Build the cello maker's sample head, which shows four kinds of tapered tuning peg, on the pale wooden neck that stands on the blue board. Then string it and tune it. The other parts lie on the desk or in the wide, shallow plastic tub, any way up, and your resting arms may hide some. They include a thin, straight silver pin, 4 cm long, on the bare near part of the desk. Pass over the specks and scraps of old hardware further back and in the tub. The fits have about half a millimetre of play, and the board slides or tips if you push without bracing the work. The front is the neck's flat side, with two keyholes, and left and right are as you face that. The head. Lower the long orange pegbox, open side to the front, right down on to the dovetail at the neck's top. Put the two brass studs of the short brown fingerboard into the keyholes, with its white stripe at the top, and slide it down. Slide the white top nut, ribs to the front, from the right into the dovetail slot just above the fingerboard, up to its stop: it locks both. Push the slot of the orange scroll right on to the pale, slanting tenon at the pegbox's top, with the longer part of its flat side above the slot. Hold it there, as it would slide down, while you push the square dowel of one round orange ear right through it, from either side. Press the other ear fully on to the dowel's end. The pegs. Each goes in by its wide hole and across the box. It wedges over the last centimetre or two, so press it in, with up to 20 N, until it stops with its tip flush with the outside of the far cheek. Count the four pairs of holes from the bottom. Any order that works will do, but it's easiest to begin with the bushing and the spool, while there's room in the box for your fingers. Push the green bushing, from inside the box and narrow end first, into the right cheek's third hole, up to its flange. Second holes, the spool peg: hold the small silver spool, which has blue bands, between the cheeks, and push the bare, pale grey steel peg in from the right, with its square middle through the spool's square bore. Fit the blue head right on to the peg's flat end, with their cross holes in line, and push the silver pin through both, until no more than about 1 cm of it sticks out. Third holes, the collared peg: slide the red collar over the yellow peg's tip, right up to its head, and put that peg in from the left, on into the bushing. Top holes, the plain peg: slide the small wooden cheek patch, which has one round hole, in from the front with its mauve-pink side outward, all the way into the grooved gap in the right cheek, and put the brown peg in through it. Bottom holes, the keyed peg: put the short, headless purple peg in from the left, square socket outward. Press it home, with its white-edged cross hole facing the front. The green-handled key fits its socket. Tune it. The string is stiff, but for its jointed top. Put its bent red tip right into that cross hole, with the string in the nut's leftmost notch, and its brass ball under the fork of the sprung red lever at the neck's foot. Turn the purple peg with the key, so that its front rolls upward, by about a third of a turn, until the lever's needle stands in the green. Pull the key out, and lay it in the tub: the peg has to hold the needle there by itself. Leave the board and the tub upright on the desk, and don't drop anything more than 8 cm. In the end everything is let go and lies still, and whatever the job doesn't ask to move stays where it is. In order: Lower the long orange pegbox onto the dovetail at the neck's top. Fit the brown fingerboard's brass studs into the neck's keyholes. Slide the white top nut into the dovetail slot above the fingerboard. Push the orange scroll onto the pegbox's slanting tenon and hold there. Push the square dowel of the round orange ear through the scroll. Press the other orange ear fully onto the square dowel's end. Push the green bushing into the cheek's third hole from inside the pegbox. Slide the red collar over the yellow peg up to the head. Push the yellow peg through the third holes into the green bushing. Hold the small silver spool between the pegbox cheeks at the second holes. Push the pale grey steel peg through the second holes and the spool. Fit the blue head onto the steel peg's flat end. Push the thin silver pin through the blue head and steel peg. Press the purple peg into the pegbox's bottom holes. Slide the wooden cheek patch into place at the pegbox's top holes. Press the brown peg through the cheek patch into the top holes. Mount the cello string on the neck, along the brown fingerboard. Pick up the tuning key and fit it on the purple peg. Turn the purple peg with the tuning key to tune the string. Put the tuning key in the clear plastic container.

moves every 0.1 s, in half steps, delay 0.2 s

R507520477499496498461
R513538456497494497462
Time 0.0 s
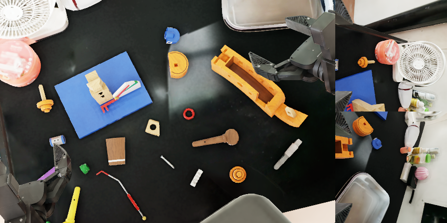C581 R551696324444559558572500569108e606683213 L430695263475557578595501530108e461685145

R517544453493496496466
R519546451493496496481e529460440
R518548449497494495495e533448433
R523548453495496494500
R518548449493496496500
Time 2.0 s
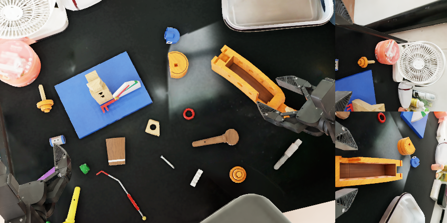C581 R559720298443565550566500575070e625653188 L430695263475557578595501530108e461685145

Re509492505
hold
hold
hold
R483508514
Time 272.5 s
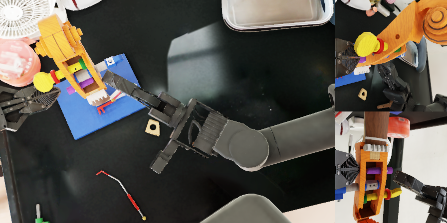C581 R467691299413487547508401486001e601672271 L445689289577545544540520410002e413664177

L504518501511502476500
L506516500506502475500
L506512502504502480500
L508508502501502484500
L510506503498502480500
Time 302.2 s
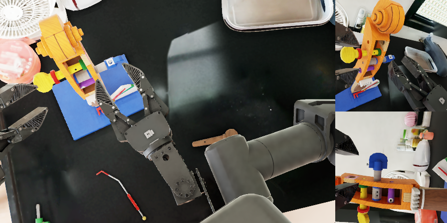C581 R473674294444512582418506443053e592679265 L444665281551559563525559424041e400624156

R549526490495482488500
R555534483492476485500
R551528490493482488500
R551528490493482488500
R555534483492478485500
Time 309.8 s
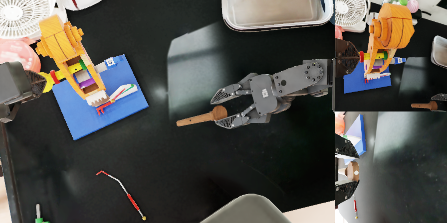C581 R527706281435575488521502402039e635609270 L445664288532586540536528411002e399628188

R453444538505494506490 L503486526481490509500
R454444542507494504490 L506498521488494505500
R452444542509494505490 L503510518495496503500
R449444543508494507490 L502518513
R449444543506494506490 L505520510
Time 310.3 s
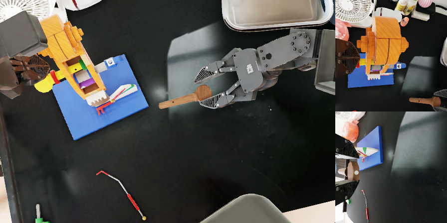C581 R516693291434574487527507404039e632621274 L446663294525593528541516410002e402623204

R449446545508494507490 L506524508
R447446544508494509490e453566532 L506528506
R449450543508492507490e448554532 L503518505
R447452542508492507490 L499506502
R449454543508492507490
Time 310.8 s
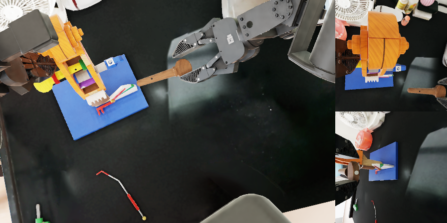C581 R504681301432572487533514407039e623636281 L447668296525593528542516410002e403625206

R452458542508490507490
R455464538508492507490
R462470530507494504490
R470476524505494504490
R478480518503494503490
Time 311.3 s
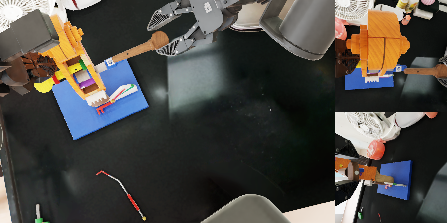C581 R494673310430570487538521410039e612641287 L447668296525593528542516411002e403625206

R480486511
R478490504503498503490
R480492502
R485494502
R485494502502498501490
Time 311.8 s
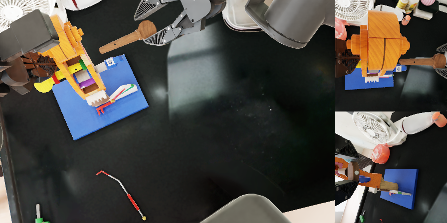C581 R489670314429569487540524412039e607642291 L447668296525593528542516411002e403625206

R485496502
R487496502
R489496501502498501490
R494496500
R496498499
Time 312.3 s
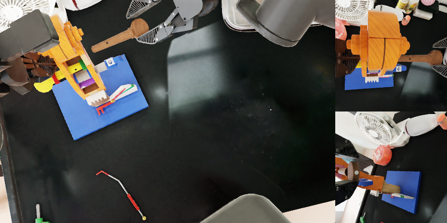C581 R486669314429569487541526412039e604643292 L447668296525593528542516411002e403625206

hold
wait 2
R494496498
R490494497
R489494496
R492498498
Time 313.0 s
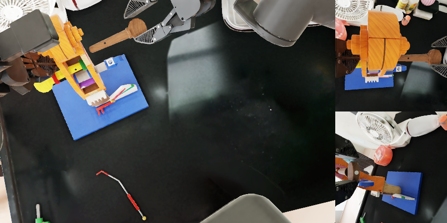C581 R484668314429569487541526413039e603643292 L447668296525593528542516411002e403625206

hold
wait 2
R498500501
R494500500499502502490
R490500497
R492502493
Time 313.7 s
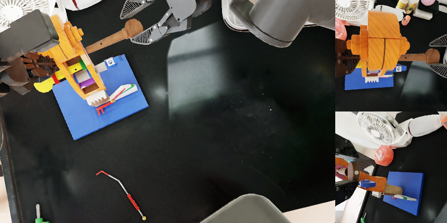C581 R483668314428569487541526413039e601643293 L447668296525593528542516411002e403625206

R492500491
R492500491
R490498491
R488498492
R493498496
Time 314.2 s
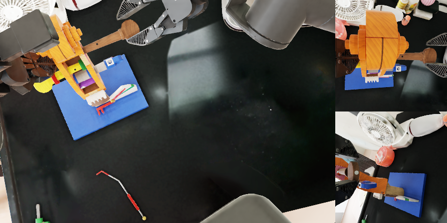C581 R481668313428568487540526412039e600644293 L447668296525593528542516411002e403625206

R497498497
hold
hold
R491500495 L504500501
R481500492 L507500504
R476498489 L505500504
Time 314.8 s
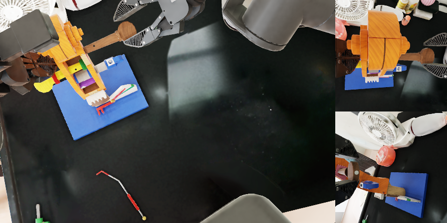C581 R480668312428568487540526412039e598644294 L447668296525593528542516411002e403625206

R476498489
R476498489
R476498489
R482498490 L502500499
R486498490 L504500499
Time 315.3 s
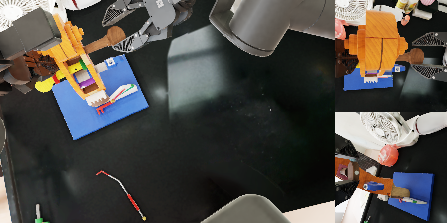C581 R474668309428568487540526412039e593645295 L448668297525593528542516411002e403625207

R488498490500498500490 L506500500
R489496488 L509498499
R489496488 L509498499
R487496488499498502490 L509498499500504500500
R486494485 L511498499
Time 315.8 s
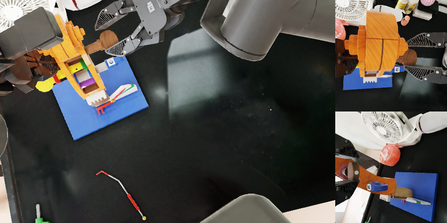C581 R471668308428569487540526412039e590645296 L448668297524593528543516411002e404625207

R484494483499496502490 L513498498
R486494483 L513498498
R488494484499494504490 L515498498
R490496484499494504490 L516498496501506498500
R490494484 L516498496501506498500
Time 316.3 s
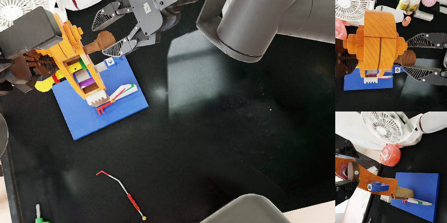C581 R470668308428569487540526412039e589645296 L448668297524593528543516411002e404625207

R493496488 L513498498
R496496493499498502490 L509498499501504498500
R499498498 L507498498500502500500
L507498498
R501498498500500500490 L504500499
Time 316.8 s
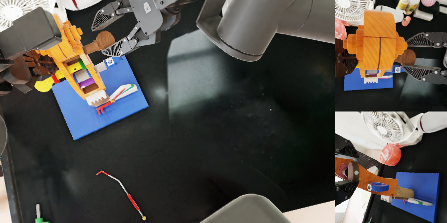C581 R470668308428568487540525412039e589645296 L448668297524593528543516411001e404625207

R502498501 L501500498499500498500
hold
hold
hold
hold
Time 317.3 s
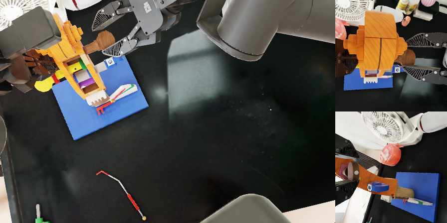C581 R470668308428568487540525412039e589645296 L448668297525593528543516411001e404625207

R500500500502500501514
R500500500502500501512
R500500500500500500511
hold
hold
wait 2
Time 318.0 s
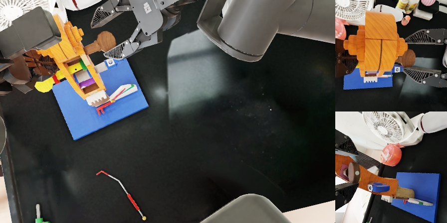C581 R470668308428568487540526412050e590645296 L448668296525593528543515411001e403624206

R517486505 L493484496
R534470506 L485466489500502500500
R541460510 L482456478501506502500
R539458508 L486458464501510504500
R524474505 L495472446498518508521
R508490500 L501482434499522510521
R499500496 L501494456500514508516
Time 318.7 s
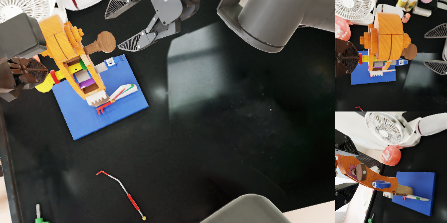C581 R478660310428568487540526412050e595642296 L445660288525594524535515408005e401621201

L505504456498516508506
L512512441497524510500
L511512443498524508500
L513520445498524508500e492488458
L518530441497526510500e493488456
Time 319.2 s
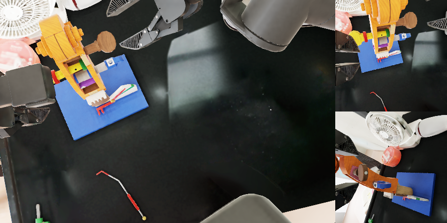C581 R478660310428568487540526412050e595641296 L447661275522596518517515403021e398619191

L515524450498522508500
L518528455498524508500
L522538450498528508500
L520538454498524506500
L521540458498522506500
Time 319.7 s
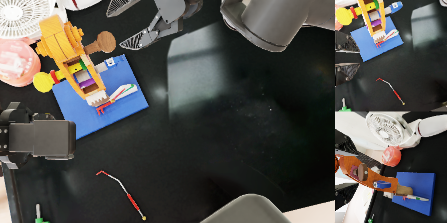C581 R478660309428568487540526412050e595641296 L451667263519597513496514401021e397618184

L526544456498526508500
L527542458496524505500
L526544462496524505500
L528552463498528506500
L528550463498524506500
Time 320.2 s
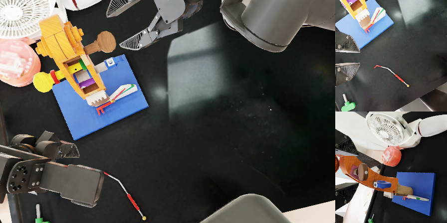C581 R478660309428568487540526412050e595641296 L457678252516599507472511405021e397621180

L530550463496524505500
L534554464498526506500
L534552464497526503500
L534554464497526503500
L533558468499526504500
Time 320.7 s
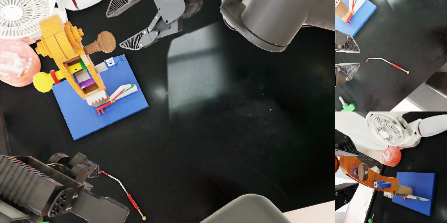C581 R478660309428568487540526412050e595641296 L465691243511599502451508413021e397625181

L536558465497526503500
L537558467497524503500
L537560469499526504500
L537556469497524503500
L523536478498514501500
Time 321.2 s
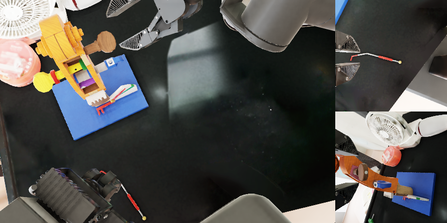C581 R478660309428568487540526412050e595641296 L471703238507600501434505425021e398631185

L517530484498512501500
L516532488499514502500
L517532486499512502500
L514524488499508502500
L514520490499508502500
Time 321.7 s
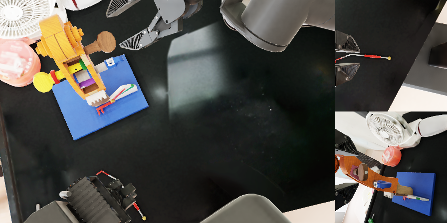C581 R478660309428568487540526412050e595641296 L477713233505600499424503436021e400636190

L509516492499506502500
L506514494498504501500
L506512495500504500500
L506512495500506500500
L508514494
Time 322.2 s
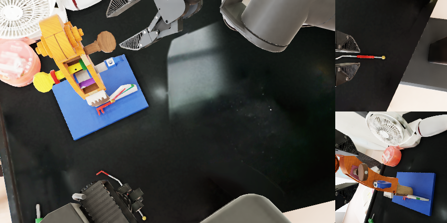C581 R478660309428568487540526412050e595641296 L479717231504600498420502440021e402639193

L505512497499504502500
L502506499
hold
hold
hold
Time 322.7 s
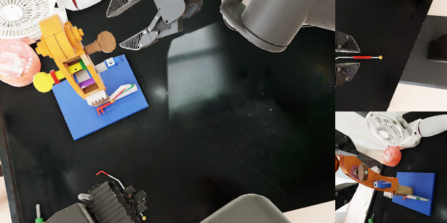C581 R478660309428568487540526412050e595641296 L480718231503600498419501442021e402640194

L507524492504500501500
L511542485
L513536477
L508528488502500501500
L506528495
L507526490
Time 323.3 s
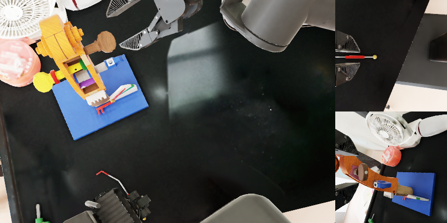C581 R478660309428568487540526412050e595641296 L482724229502600500418502442021e403643194

L504522495
L502518499
L500518500
L502510501
L502510499
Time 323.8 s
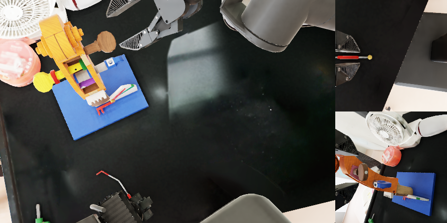C581 R478660309428568487540526412050e595641296 L482730228502600501419502442021e404646194

L502512501
L500516500
L500514500
L502508499500500500478
L502502499500500500478
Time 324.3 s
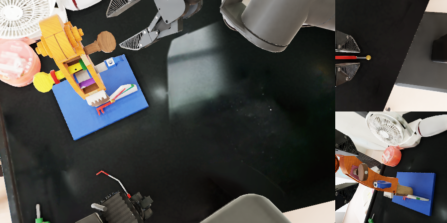C581 R478660309428568487540526412050e595641296 L482733228502600501419502442021e405647194

L502502499500500500485
L502502499500498500495
L502502499500498500495
L502502499501500498495
hold
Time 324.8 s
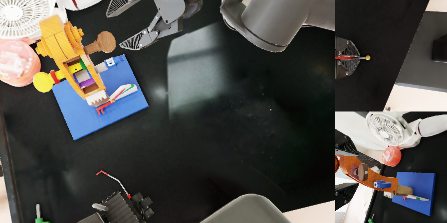C581 R478660309428568487540526412050e595641296 L482733228501600501419502442006e405647195

hold
hold
hold
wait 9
R526514504495506503468 L502486499
R551528509488512507468 L502470499
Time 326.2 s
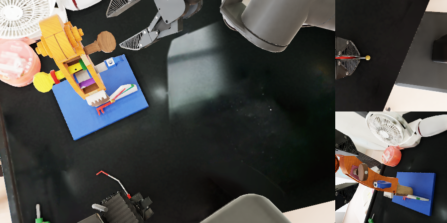C581 R478660309428568487540526412050e597642295 L482733228502600501419502442006e405647194

R562538515486516506475 L501462502
R564540515484518505491 L507462525508504500495
R565540512481522509500 L512462543516508501495
R547530510486516506500 L512474535515506500495
R548532508486516506500 L512476541516508501495
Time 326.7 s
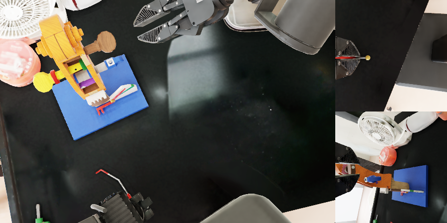C581 R490666311422562488528518406019e609645288 L483727230502600504418503443006e405645195

R551530509481522509500 L518472558522512503495
R543530509484516504500e548484465 L516476545518508501495
R538526507486514504500e541482469 L516482545518508501495
R542526513486518506500 L520480558522512503495
R539528510486518504500 L517482553520512502495
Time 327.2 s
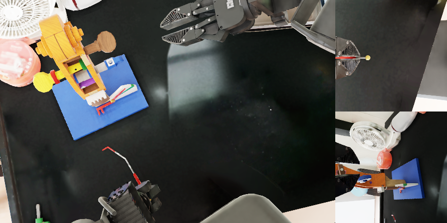C581 R500672313417555492514506401019e622645277 L487721241501598519414510451006e406644201

R538526507484518505500 L517482555520512502495
R539524508481518507500 L520478565525512501495
R535526509484516505500 L518480556523510501495e510506516
R533524510486518506500 L517482555522510503495e509506513
R533522508483520509500 L521480563524512503495
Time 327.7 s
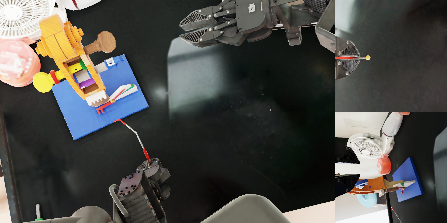C581 R508676315413549498499493400019e630644268 L491716255502593537409517463006e408644208

R530518505483516507500 L519482554520512502495
R530518505484516505500e512514462 L517480555521512500495
R533518510483520507500 L520478565525512501495
R529520507486518506500 L515482555520510502495
R527520506483518507500 L517482553520510502495
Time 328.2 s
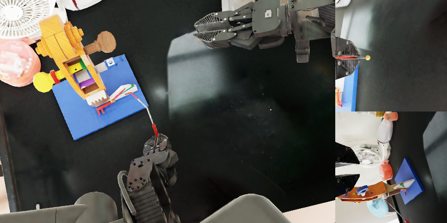C581 R515680316410543504485479403019e633649258 L496712269506584554405522476006e411644212

R529518507483520509500 L521478563526512504495
R527518508486516506500 L518482551520512502495
R515510505493508502500 L516484551520512502495
R505504504 L518478564526512504495
L515484553520510502495
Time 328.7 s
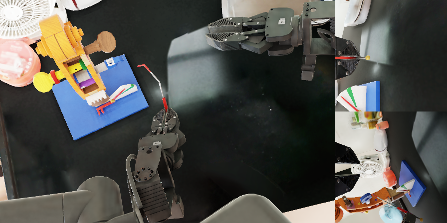C581 R521684317408538512474466410019e634655249 L501707283511572569403523490006e413643216

L518484551520510502495e510506509
L519480562524512503495
L518484551518510501495
L515482553520510502495
L518478556522512503495
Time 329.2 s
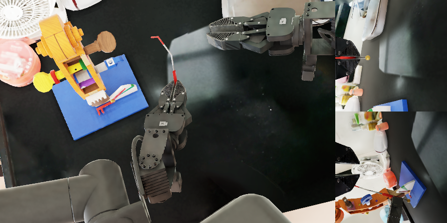C581 R521684317408538513473465410019e634655249 L506702297517557580403522505006e416644220

L515482553520510502495
L508490530512506502495
L506492523508504500495
L509490524510506501495
L508490528510504501495
